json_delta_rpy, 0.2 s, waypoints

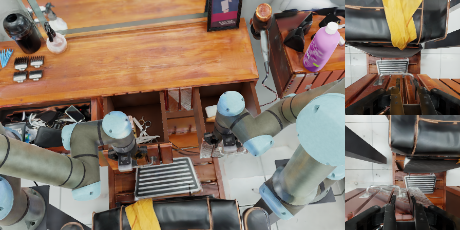R 177 -222 180, -1 0 -100, 0 100 0, 30. L 152 111 182, 0 0 -100, -1 100 0, 26. Camera -260 -21 1334, 45 -3 -89, -11 -99 -2

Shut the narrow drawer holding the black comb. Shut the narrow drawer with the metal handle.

{"right": {"position": {"x": 101.4, "y": -0.2, "z": -0.1}, "rotation": {"roll": 0.0, "pitch": -0.2, "yaw": 0.6}, "grip": 0.35}, "left": {"position": {"x": 39.6, "y": 0.6, "z": -2.8}}}
